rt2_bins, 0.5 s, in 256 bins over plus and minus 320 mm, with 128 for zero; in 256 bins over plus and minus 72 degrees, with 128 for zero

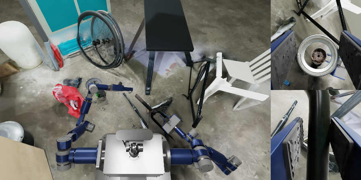R 397 -253 312, 80 46 -39, 60 -65 46, 27. L 531 34 511, 18 -89 -41, -44 -45 78, 45. Camera -142 3 1584, 53 -1 -85, 1 -100 2

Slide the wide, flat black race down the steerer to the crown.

0 128 128 128 128 128 128 255 129 121 124 133 133 120 255
